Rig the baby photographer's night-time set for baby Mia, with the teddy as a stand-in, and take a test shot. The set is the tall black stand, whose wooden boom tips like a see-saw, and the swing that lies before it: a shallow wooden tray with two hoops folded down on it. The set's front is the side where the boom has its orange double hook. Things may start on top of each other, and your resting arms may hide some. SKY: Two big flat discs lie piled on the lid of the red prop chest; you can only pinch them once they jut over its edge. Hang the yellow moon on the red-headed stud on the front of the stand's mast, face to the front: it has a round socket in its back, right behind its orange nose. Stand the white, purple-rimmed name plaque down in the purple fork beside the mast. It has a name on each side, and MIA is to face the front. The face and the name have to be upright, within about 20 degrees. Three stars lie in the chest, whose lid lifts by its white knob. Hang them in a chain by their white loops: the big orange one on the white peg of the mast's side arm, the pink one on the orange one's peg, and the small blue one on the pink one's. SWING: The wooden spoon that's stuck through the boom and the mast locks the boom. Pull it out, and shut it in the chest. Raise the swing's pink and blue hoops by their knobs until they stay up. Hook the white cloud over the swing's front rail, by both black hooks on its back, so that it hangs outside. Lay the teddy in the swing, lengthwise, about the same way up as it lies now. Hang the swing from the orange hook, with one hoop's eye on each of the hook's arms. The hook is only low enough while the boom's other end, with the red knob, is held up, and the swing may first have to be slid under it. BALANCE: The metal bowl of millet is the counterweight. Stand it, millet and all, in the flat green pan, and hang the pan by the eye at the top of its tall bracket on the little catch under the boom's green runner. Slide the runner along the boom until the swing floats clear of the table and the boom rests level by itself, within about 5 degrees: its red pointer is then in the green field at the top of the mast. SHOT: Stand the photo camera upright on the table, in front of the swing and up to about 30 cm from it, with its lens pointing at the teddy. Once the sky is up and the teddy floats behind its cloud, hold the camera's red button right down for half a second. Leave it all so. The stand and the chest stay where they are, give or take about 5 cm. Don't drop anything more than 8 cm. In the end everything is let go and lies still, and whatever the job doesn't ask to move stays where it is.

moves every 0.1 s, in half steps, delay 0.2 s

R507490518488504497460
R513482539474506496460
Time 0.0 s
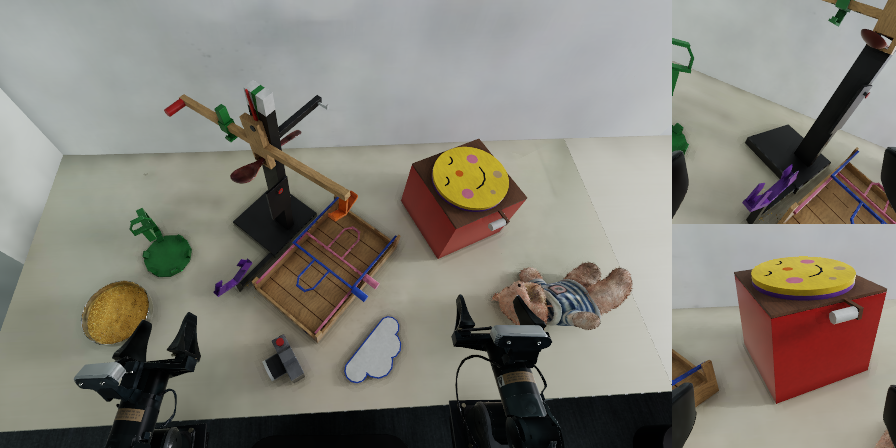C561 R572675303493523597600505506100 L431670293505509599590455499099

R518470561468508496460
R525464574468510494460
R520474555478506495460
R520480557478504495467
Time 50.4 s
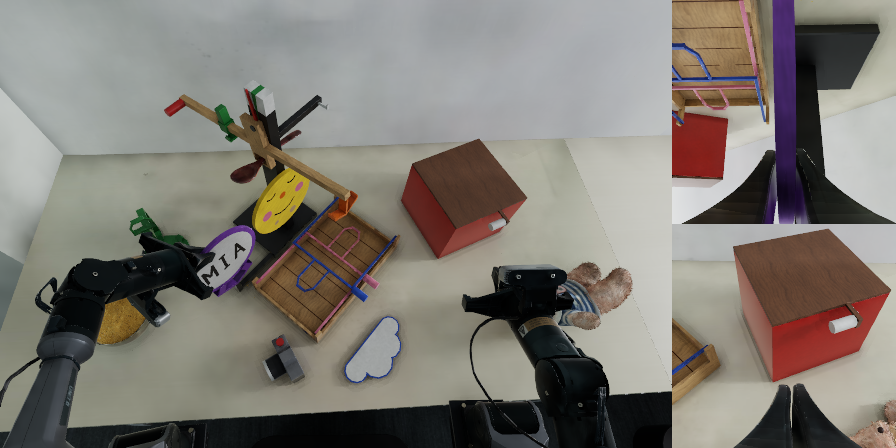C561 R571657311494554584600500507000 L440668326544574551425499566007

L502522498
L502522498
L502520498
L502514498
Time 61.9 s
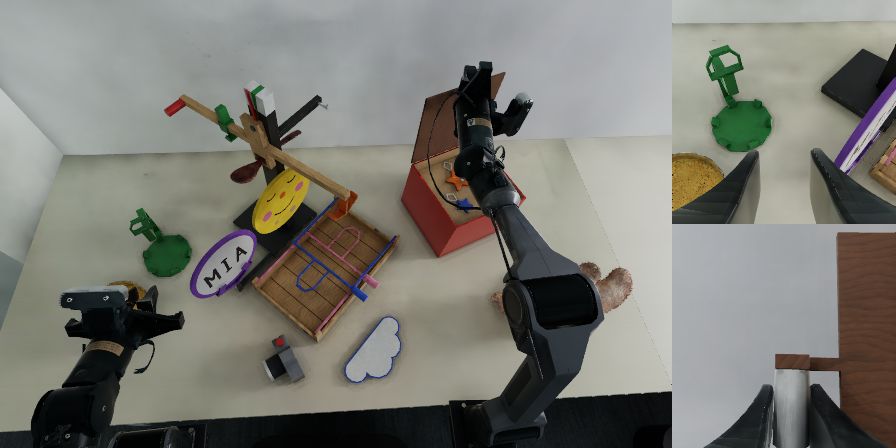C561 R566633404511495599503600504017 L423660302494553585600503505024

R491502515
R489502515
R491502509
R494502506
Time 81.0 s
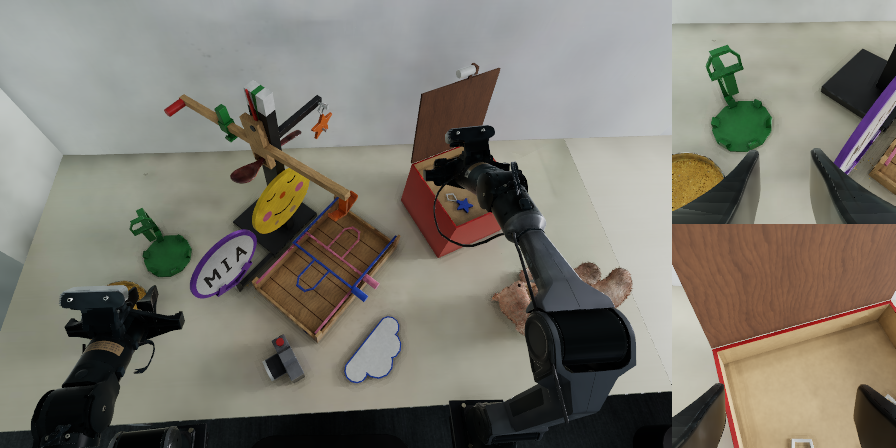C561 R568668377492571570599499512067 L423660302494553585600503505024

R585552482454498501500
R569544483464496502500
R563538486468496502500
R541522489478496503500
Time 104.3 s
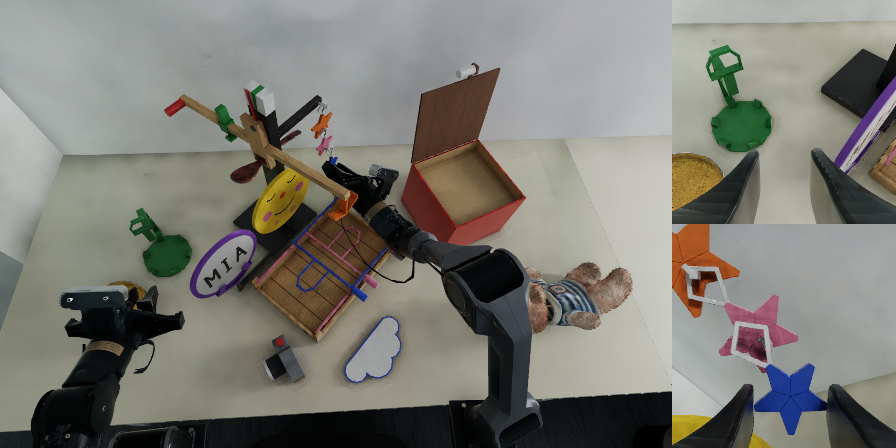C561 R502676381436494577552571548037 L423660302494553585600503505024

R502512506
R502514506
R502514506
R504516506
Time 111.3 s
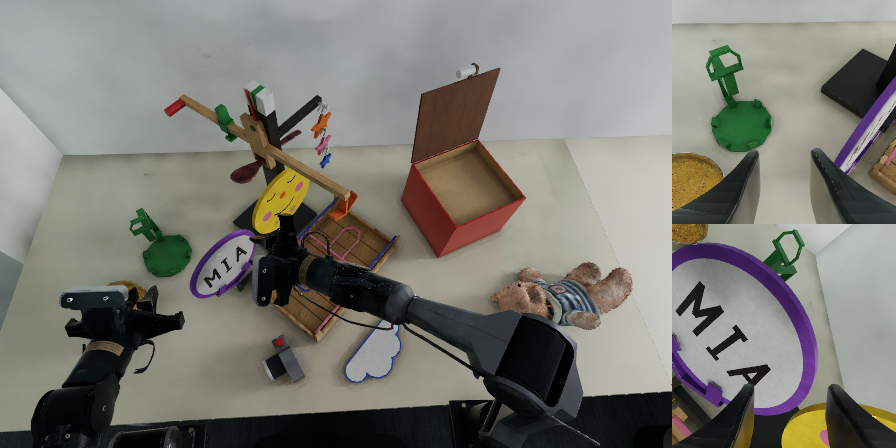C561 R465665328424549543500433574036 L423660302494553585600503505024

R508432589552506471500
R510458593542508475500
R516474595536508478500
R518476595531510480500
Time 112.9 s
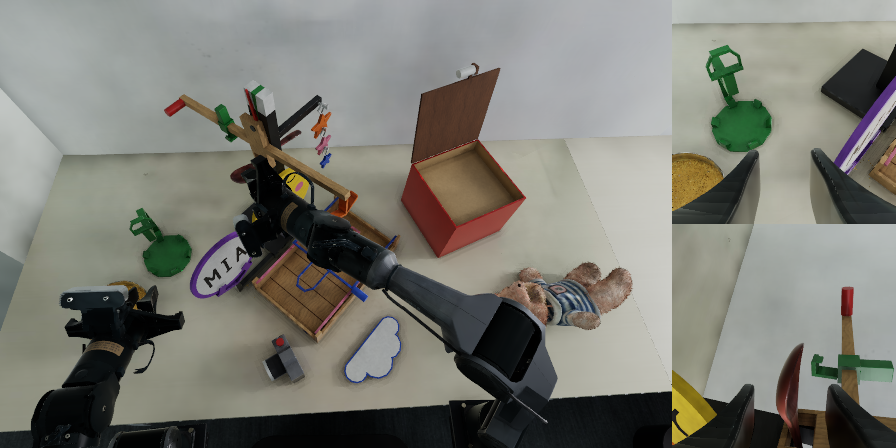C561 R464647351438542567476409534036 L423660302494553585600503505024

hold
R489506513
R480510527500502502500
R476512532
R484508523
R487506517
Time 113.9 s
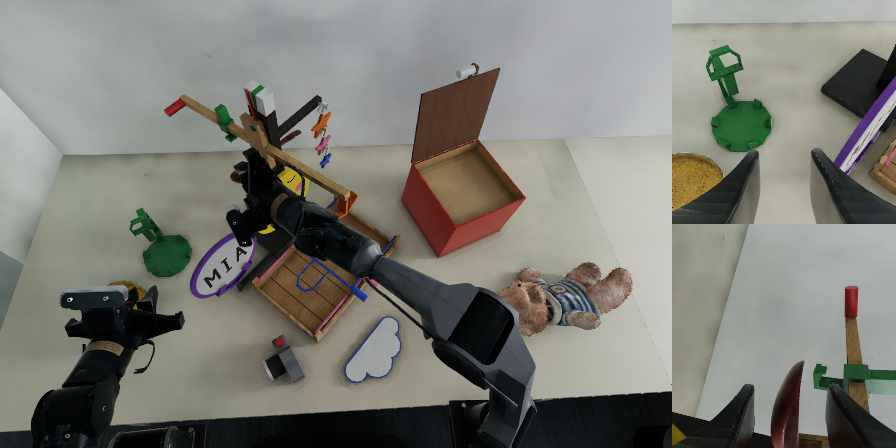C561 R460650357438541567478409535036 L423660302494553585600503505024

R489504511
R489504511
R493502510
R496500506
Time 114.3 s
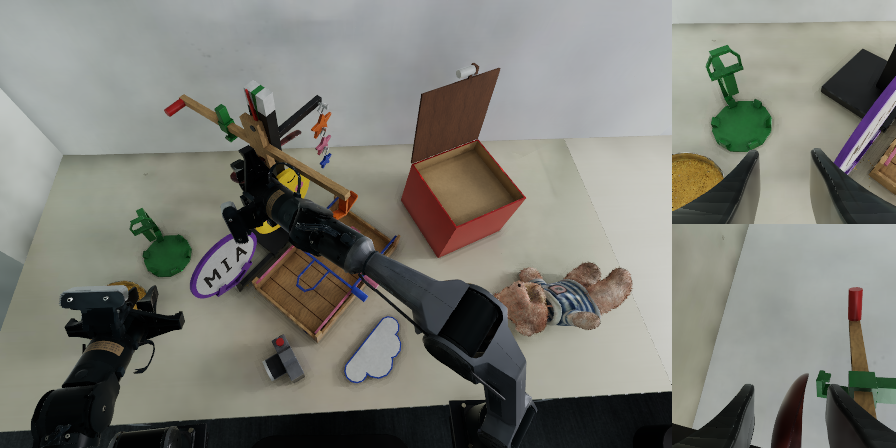C561 R458651359439541567477409535036 L423660302494553585600503505024

hold
hold
hold
hold
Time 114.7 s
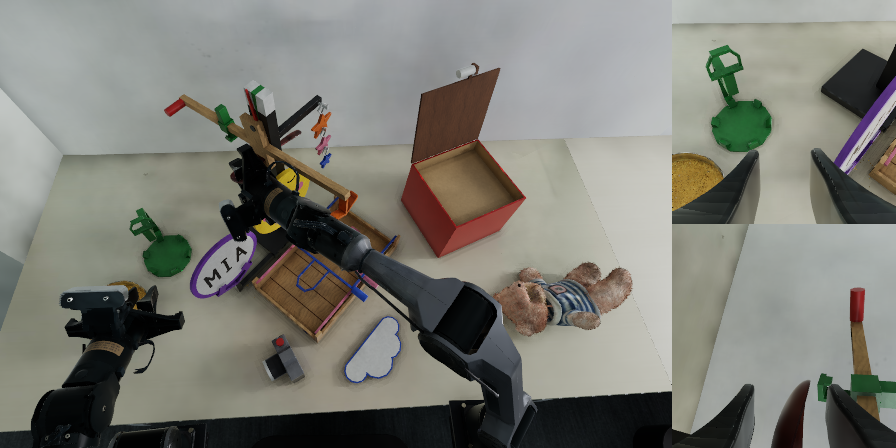C561 R457652360439542567477409536036 L423660302494553585600503505024

hold
R500500500502500500464
R500500500502500500464
R500500498500500502480
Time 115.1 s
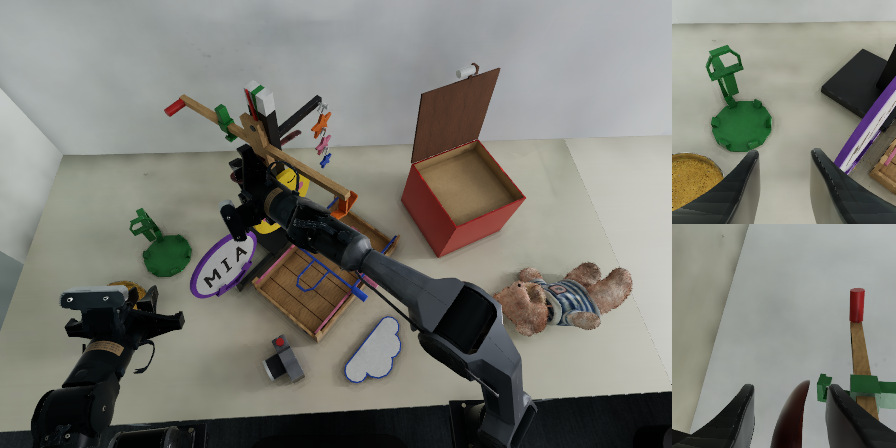C561 R457652360439542567477409535028 L423660302494553585600503505024

R500500498500498500492
R500500498500498500492
R500500498500498500492
hold
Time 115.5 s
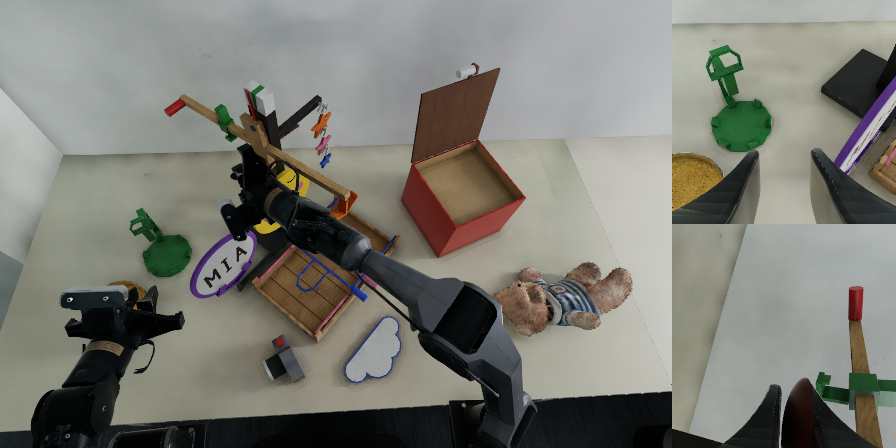C561 R457652360439541567477409535009 L423660302494553585600503505024

hold
hold
hold
hold
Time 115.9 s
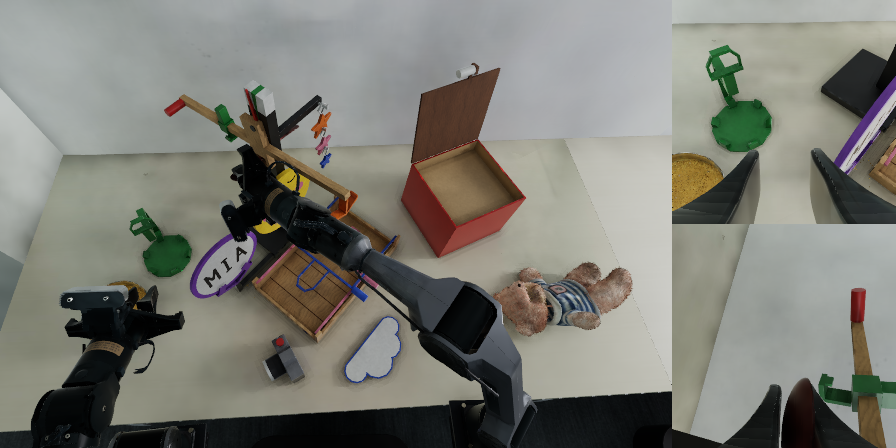C561 R457652360438542567477409535009 L423660302494553585600503505024

R485496481
R470494464
R461494451
R452494441
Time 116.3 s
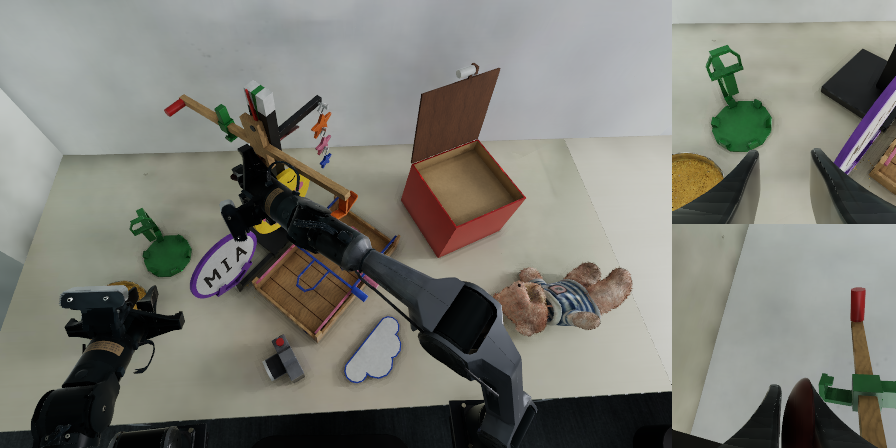C561 R457652360438542567478409536009 L423660302494553585600503505024

R452492443
R453490447
R468496466
R470496468
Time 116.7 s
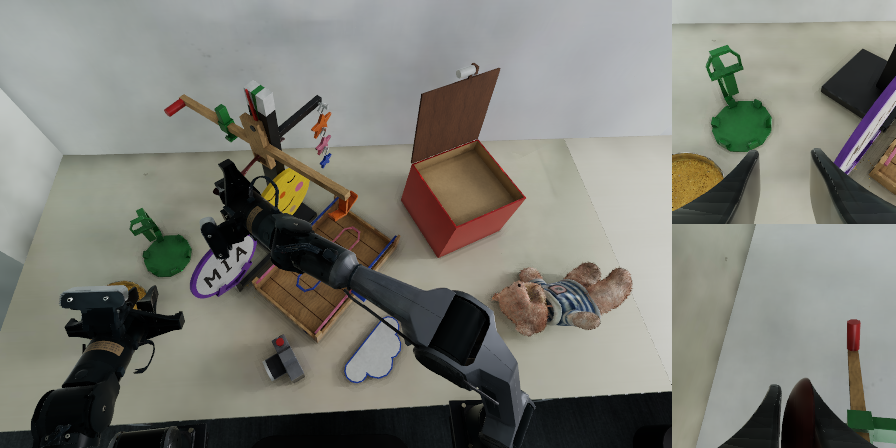C561 R450651351438541567478409536009 L423660302494553585600503505024

R472496468
R472496470
R478496474
R479498481
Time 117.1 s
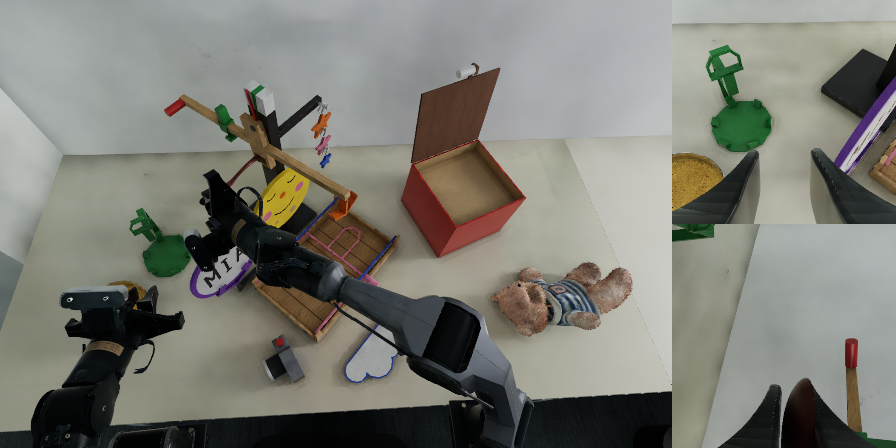C561 R445650345438541567478409536009 L423660302494553585600503505024

R483498483
R483498483
R485498483
R485498485
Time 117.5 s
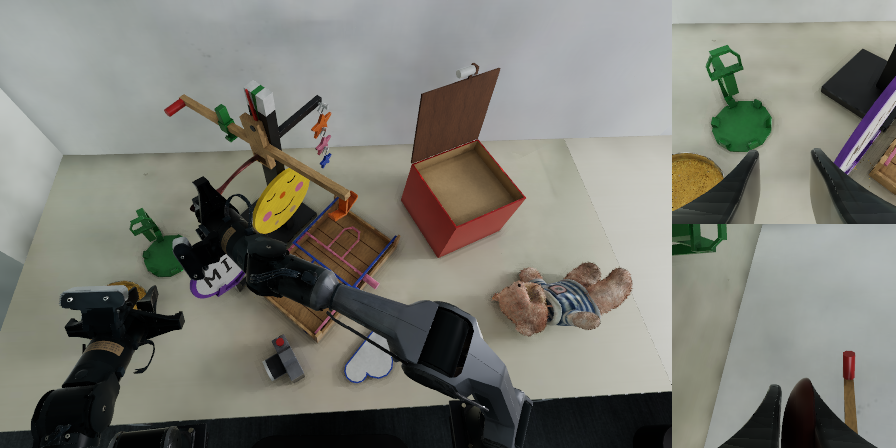C561 R442650342438541567478409535009 L423660302494553585600503505024

R485500485
R485500485
R489500489
R492502493
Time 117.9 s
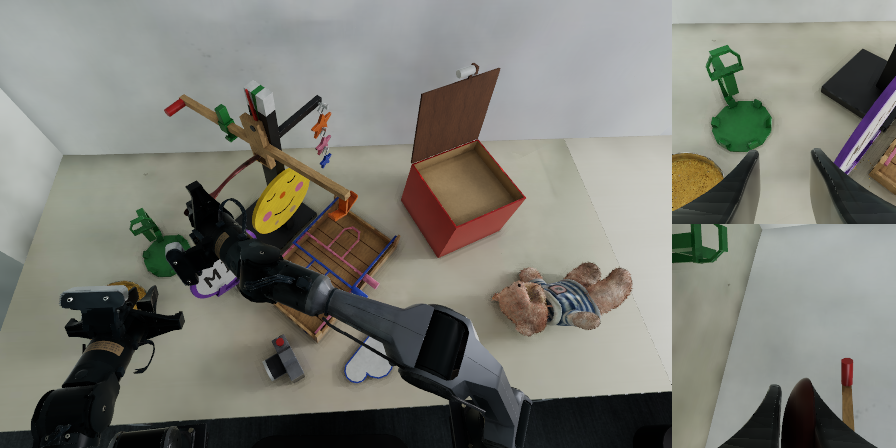C561 R440649340438541567478409535009 L423660302494553585600503505024

R496502498
R496502498
R496502498
hold
hold
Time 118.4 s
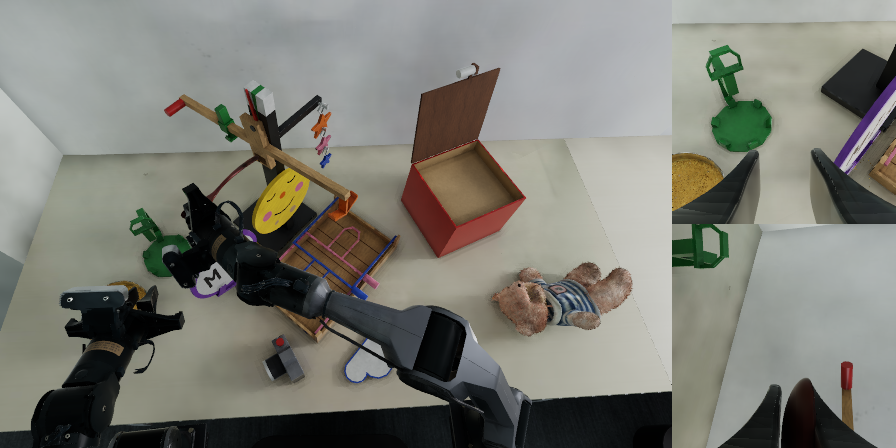C561 R439649339438541567478409535009 L423660302494553585600503505024

hold
hold
hold
hold
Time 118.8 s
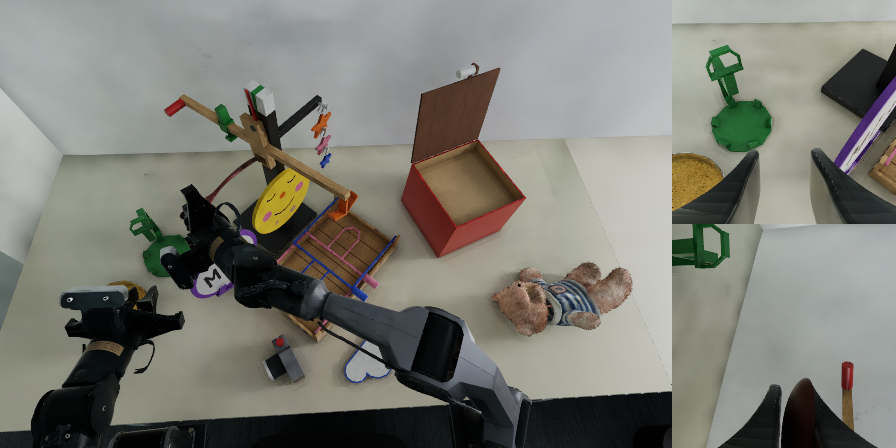C561 R439649338439541567477409535009 L423660302494553585600503505024

R498476504512492499492
R493454508524484498492
R489432509534476498492
R489418511538472499492
R495406514542472501492
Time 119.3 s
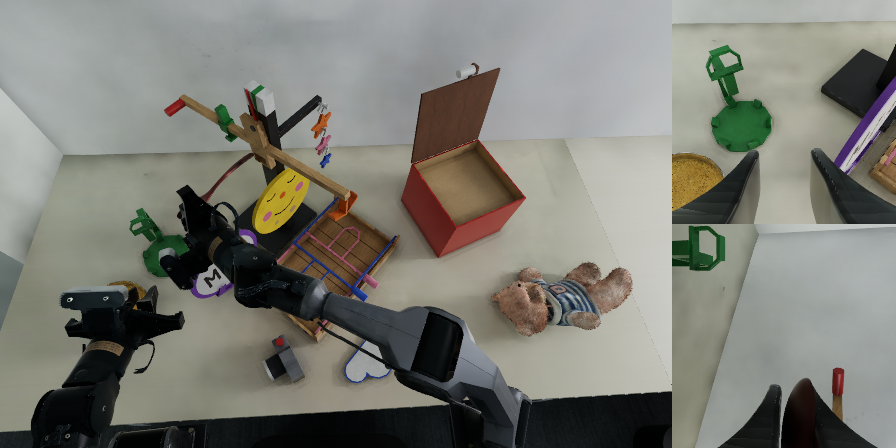C561 R437648338436538567474408528009 L423660302494553585600503505024

R499400514544472501492
R513384513548476501492
R525368512552480501492
R551366515542492503492
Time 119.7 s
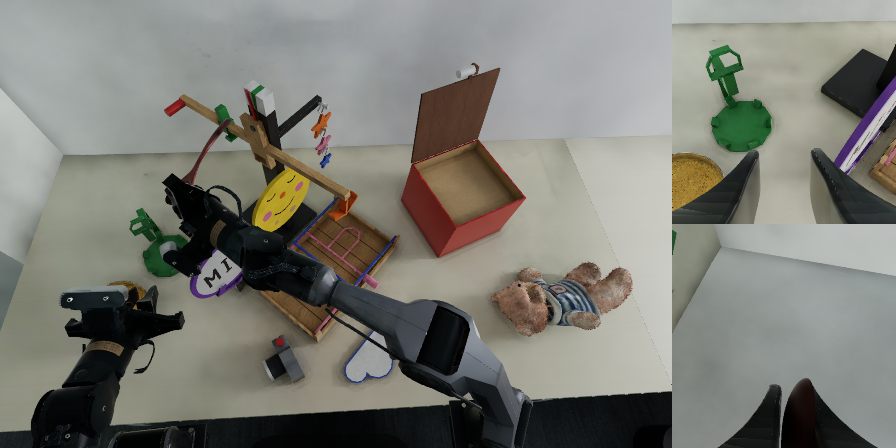C561 R436636341426525563470405503009 L423660302494553585600503505024

R571368517534500504492
R595390520514512505492
R609408523500518504492
R622438528484526503492
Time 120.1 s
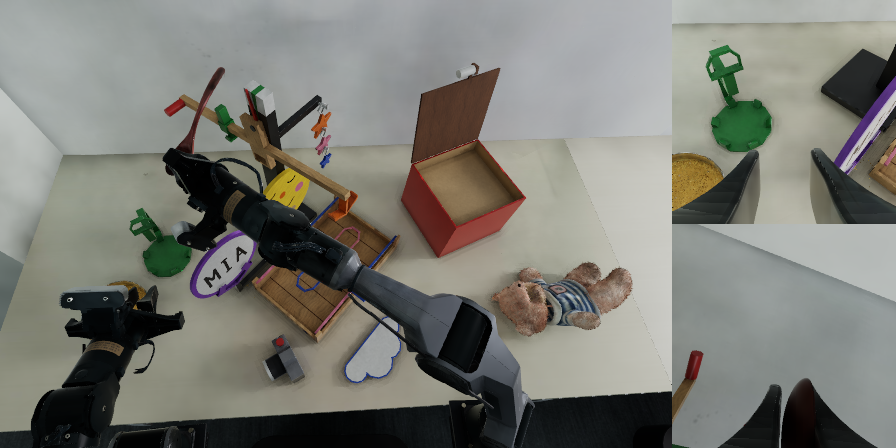C561 R443617343423512563470407480009 L423660302494553585600503505024

R628460533474528502492
R632480535466530504492
R634492537462530503492
R634506535460530503492
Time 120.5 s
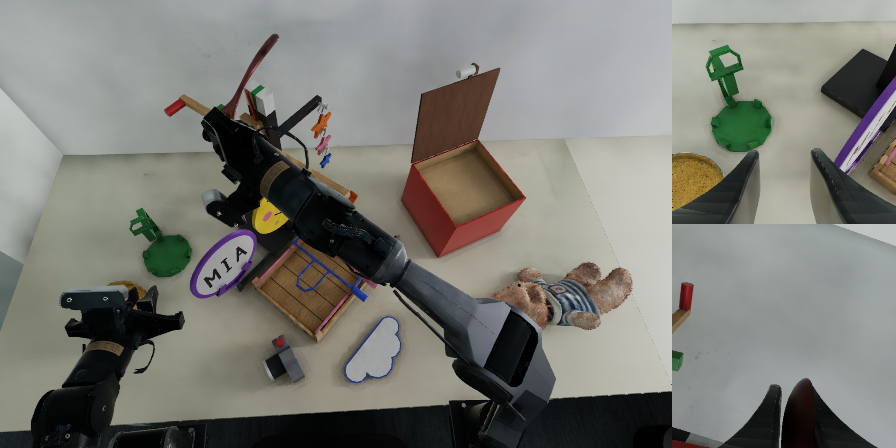C561 R461605347432514572470405491009 L423660302494553585600503505024

R634514535460530505492
R632524537460530505492
R630532537460530505492
R626542534460530505492
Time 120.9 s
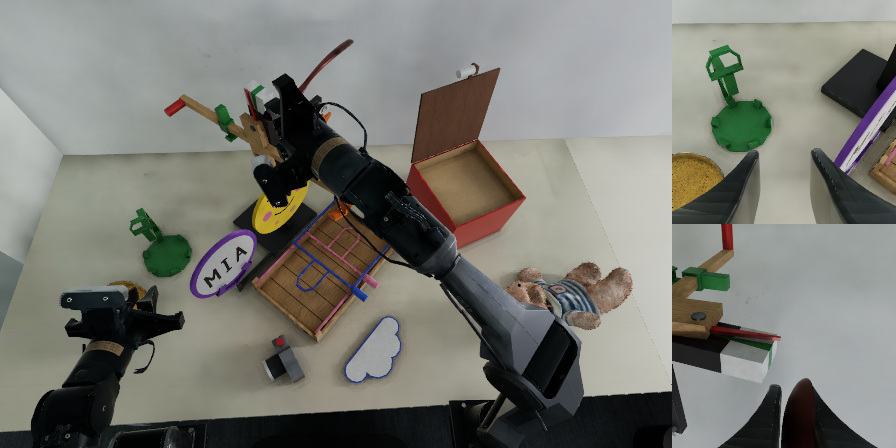C561 R483604353446530579474405518009 L423660302494553585600503505024

R624548534460530505492
R618558534461532507492
R614564534461532507492
R610570531463532508492
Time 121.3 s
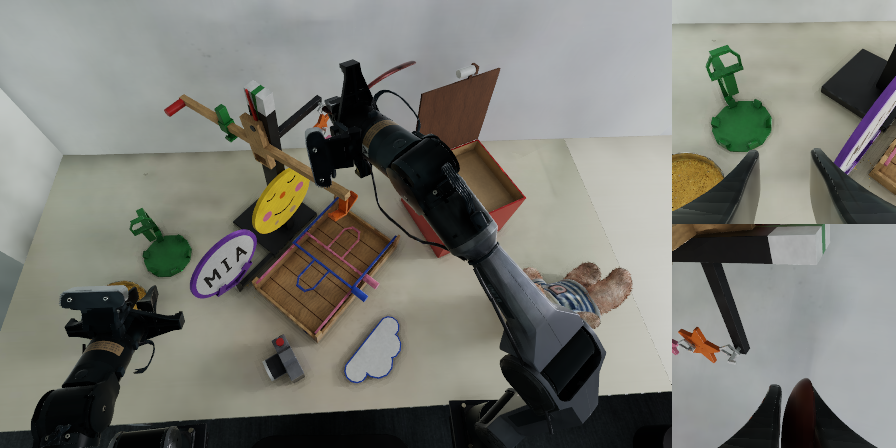C561 R503610360460546579482411542009 L423660302494553585600503505024

R606576531463530508492
R600584531465530508492
R596588530466530506492
R590598532468530504492
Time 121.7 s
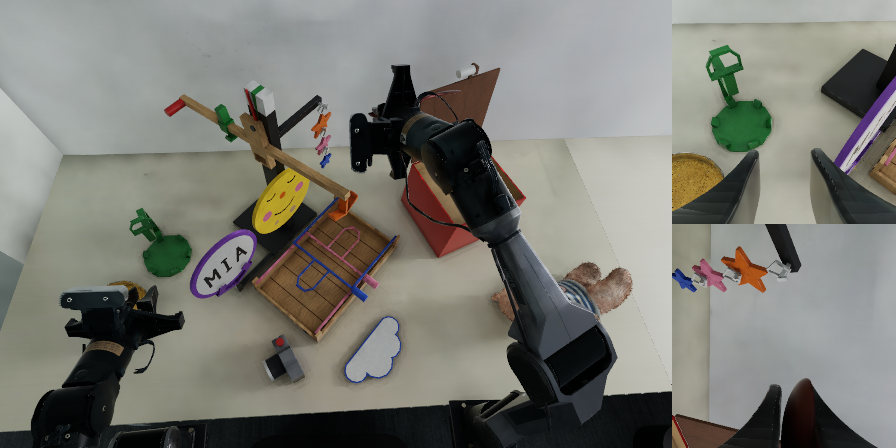C561 R521620366473561575494421561009 L423660302494553585600503505024

R588606532468530504492
R584612532470530502492
R582612530470530502492
R578614527472530502492
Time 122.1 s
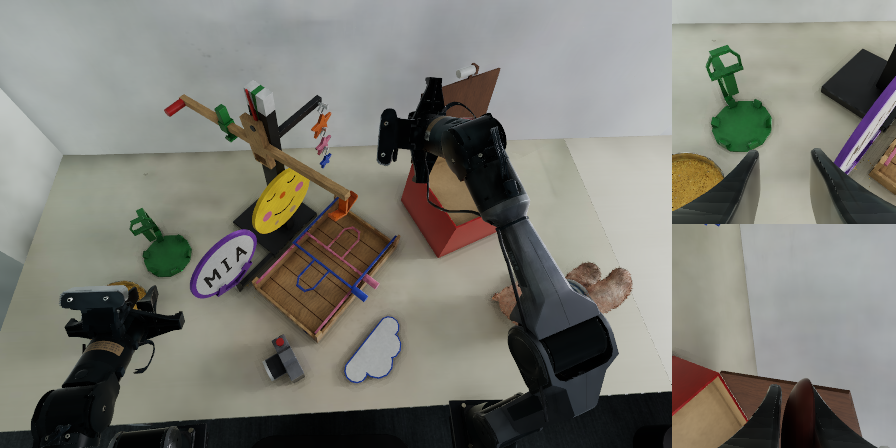C561 R536634372485572567506433574009 L423660302494553585600503505024

R578614527472530502492
R575612523476528500492
R573606521478526499492
R571602521480524499492
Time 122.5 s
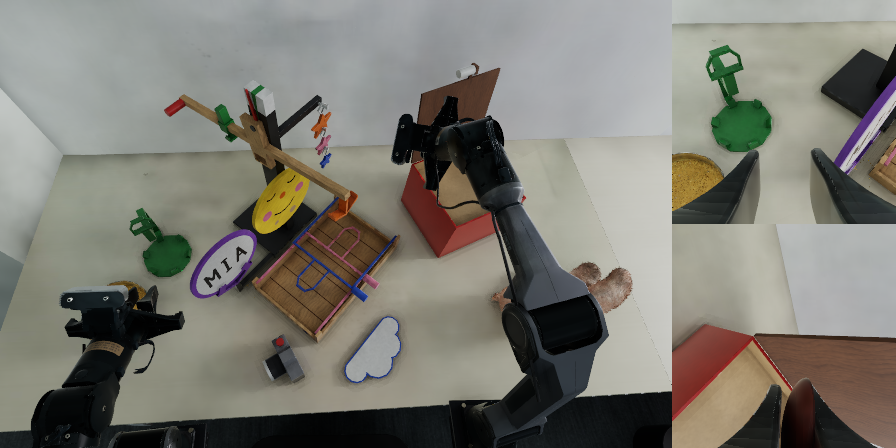C561 R548651376495582557520445581009 L423660302494553585600503505024

R571598523484524499492
R567592520486522499492
R563588518486522499492
R541558513490514499492
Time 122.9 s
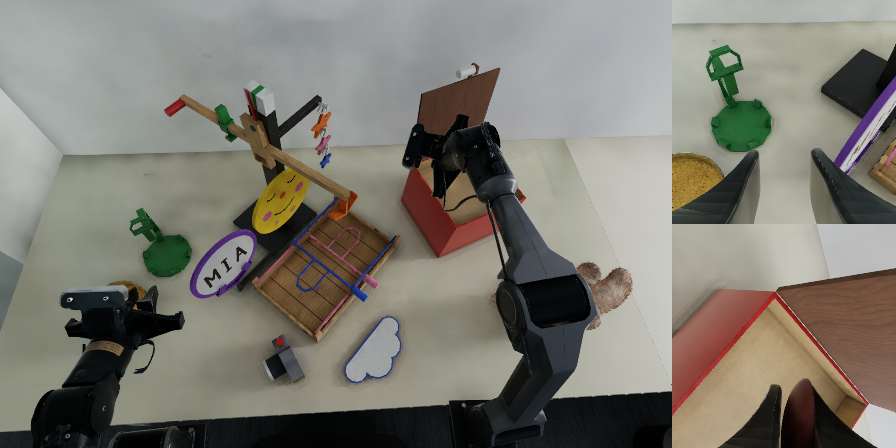C561 R559667380503588547530455584009 L423660302494553585600503505024

R524530508496508500492
R510508505
R508500503
R506498502
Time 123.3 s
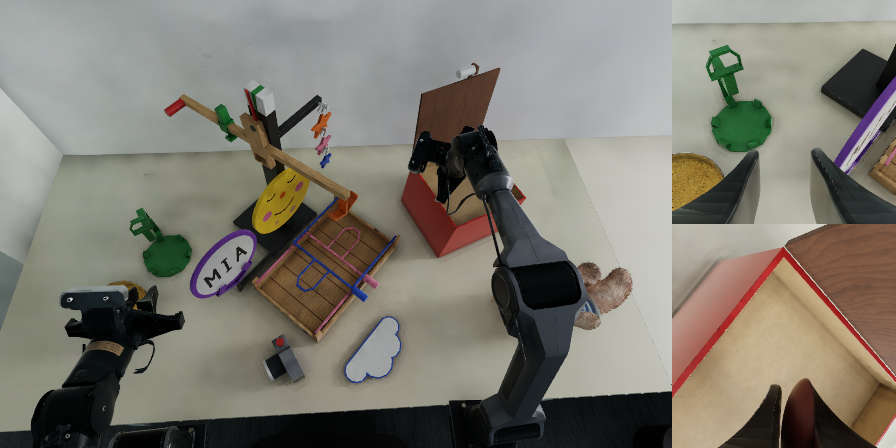C561 R564677381508591541536460584009 L423660302494553585600503505024

R506500502
R506500502
R504500500
hold
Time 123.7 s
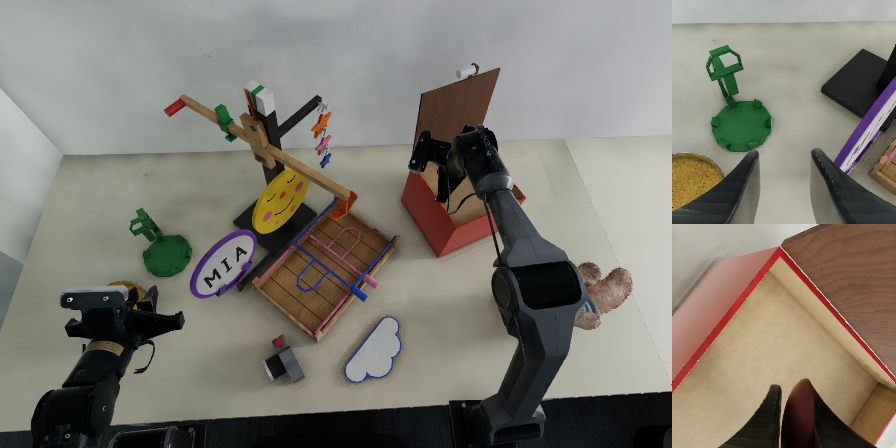C561 R565677382508591541537459583009 L423660302494553585600503505024

hold
hold
hold
hold
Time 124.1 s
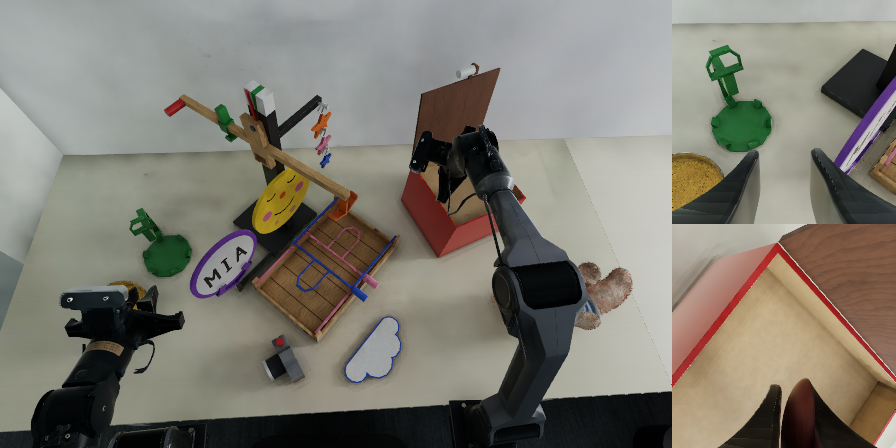C561 R565677382508591541537459583009 L423660302494553585600503505024

hold
R502512504
R501522508
R501530510
R501526508
R502528506
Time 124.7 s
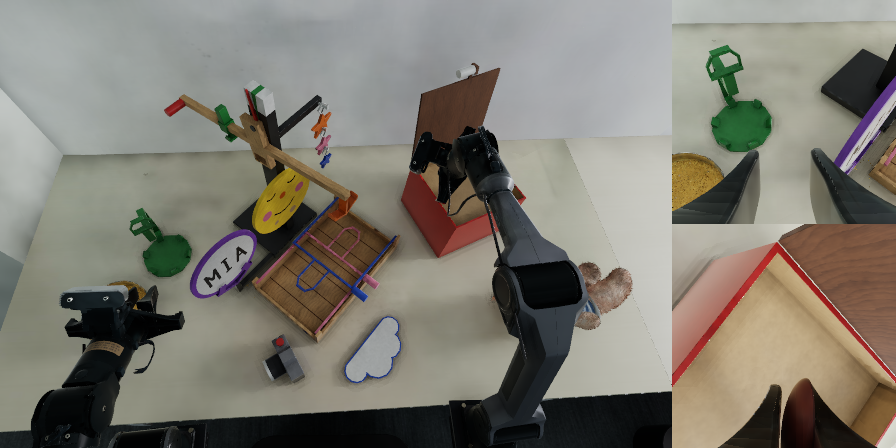C561 R565678382507590542537458583009 L423660302494553585600503505024

R502528506
R502528506
R504530506
R504530506
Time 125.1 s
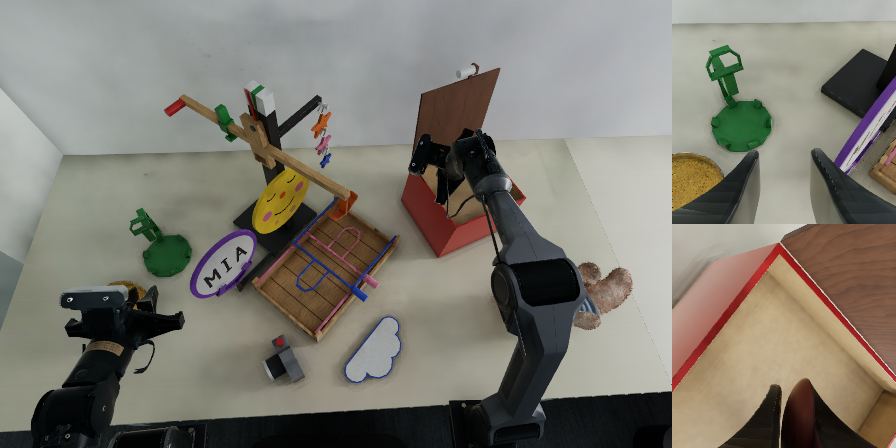C561 R565681383507590543537458583009 L423660302494553585600503505024

R502528506
R502524504
R502518502
R500514500
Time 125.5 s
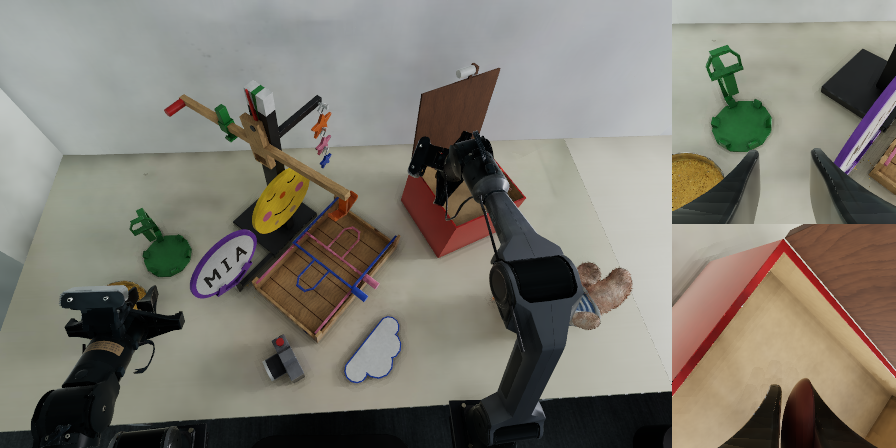C561 R566684384507590543537458583009 L423660302494553585600503505024

R500512500
R500512500
R500512500
R500508500
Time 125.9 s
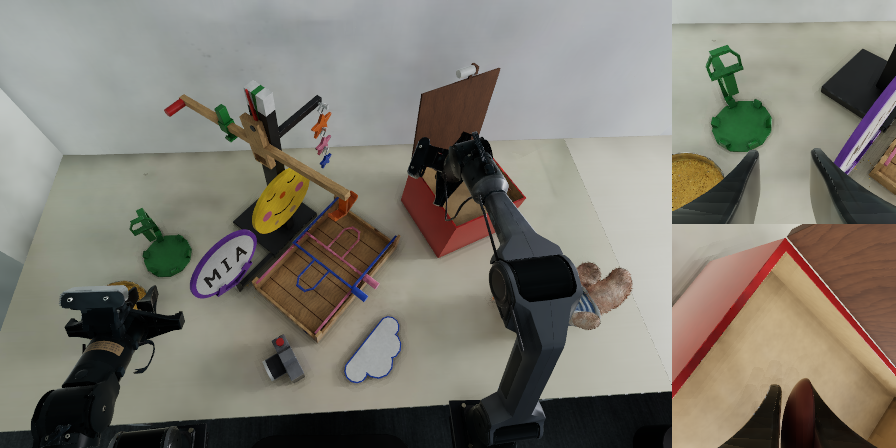C561 R566684384507590542537458583009 L423660302494553585600503505024

R500506500
hold
hold
hold
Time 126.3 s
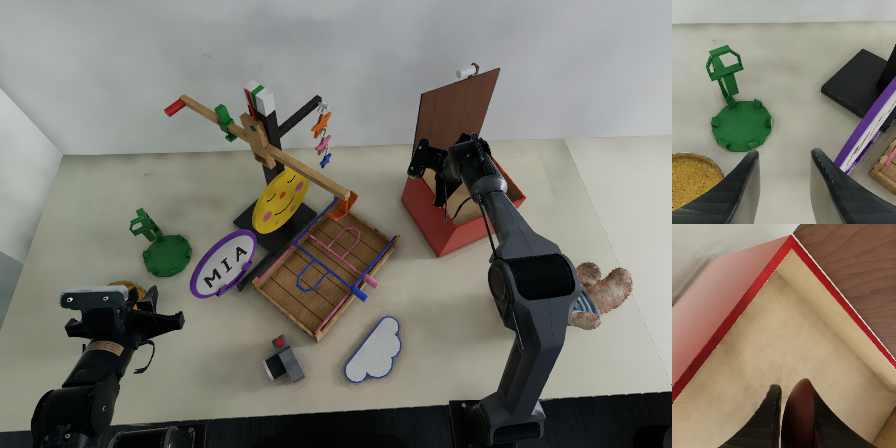C561 R566685384508591542537459583009 L423660302494553585600503505024

hold
R500500500500498502526
R500500500500498502526
R500500500500498500518
hold
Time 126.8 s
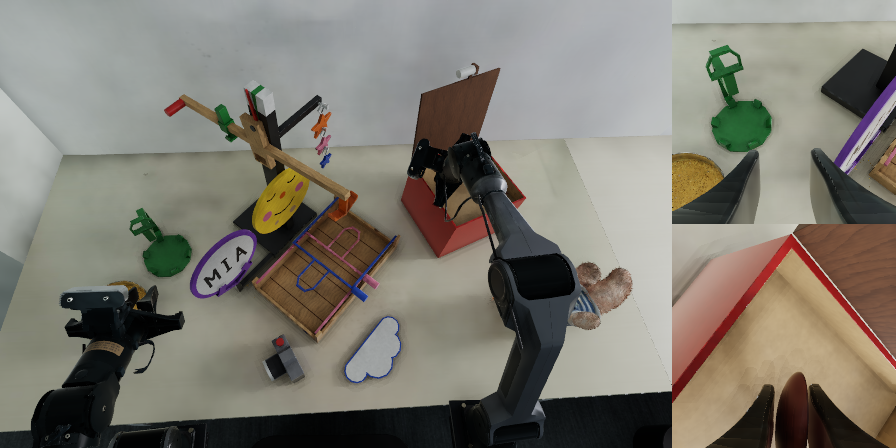C561 R566685384508591542537458583024 L423660302494553585600503505024

hold
hold
hold
R496478494
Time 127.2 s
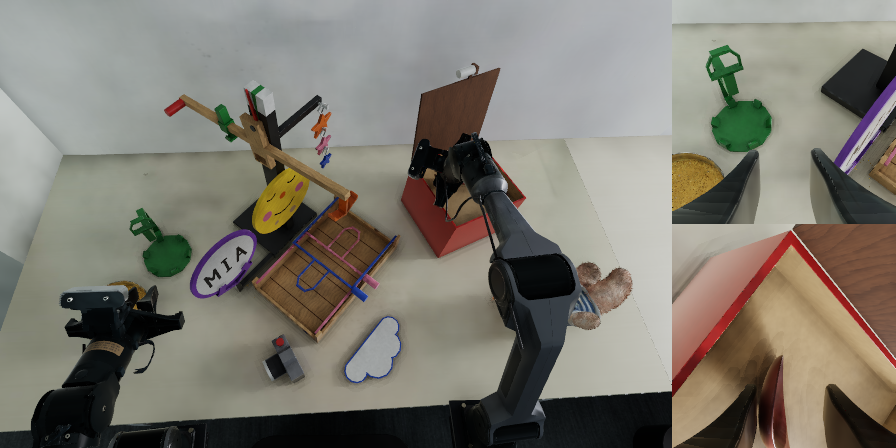C561 R566686384508591542537458583034 L423660302494553585600503505024

R497456488
R497436482502500500506
R495420482504498498506
R493412484508494495500
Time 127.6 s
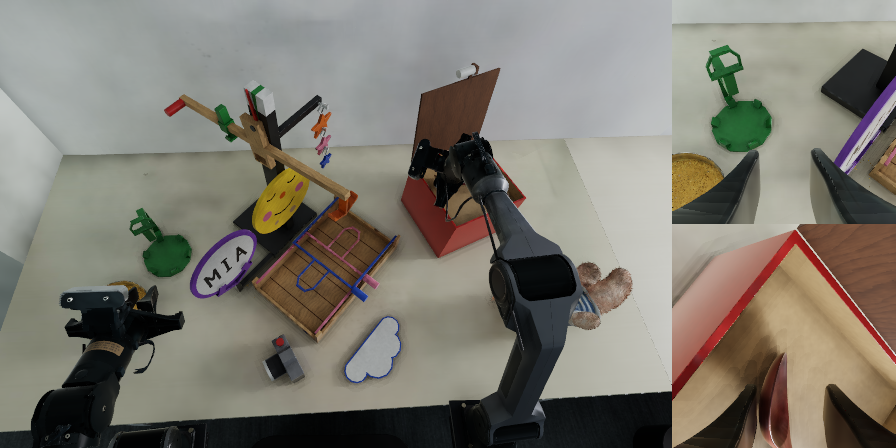C561 R566684383508591541536459584035 L423660302494553585600503505024

R489414481511490493500
R489398483517486487500
R491380487523480480500
R492364495530476474500
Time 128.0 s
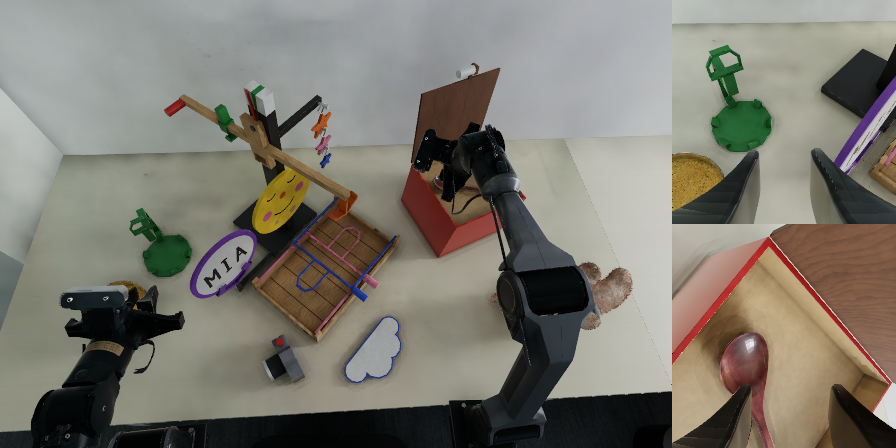C561 R566672381508589545534455583039 L423660302494553585600503505024

R496354502536474470500
R497352512540474469500
R497350520542474465500
R493358542547474463500
